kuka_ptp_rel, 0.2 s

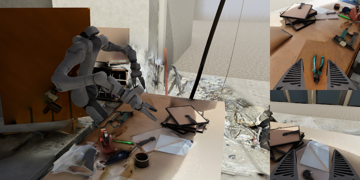R joints -77 -64 12 -111 65 -48 2, 631 -374 208, 79 21 -57, 26 -97 1, 120. L joints 134 57 -51 -147 -43 48 -34, 323 225 143, 41 -49 -77, -77 -64 0, 79. Camera 972 -1663 854, -32 88 -34, 94 34 0

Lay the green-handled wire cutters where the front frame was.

END
